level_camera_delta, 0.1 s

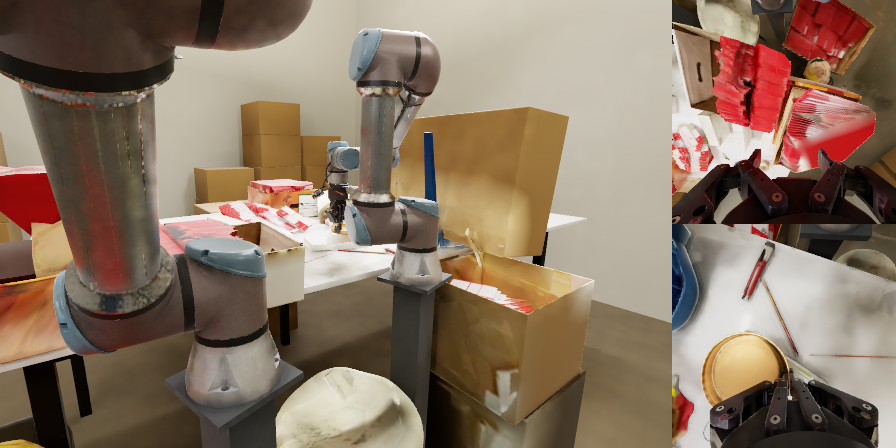R 7 307 1321, -1 100 0, -61 0 -79, 4. L -484 -56 729, -37 87 34, -68 1 -74, 88. Camera 385, 0 21 98, 100 0 0

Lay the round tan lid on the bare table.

R500497501500500500496
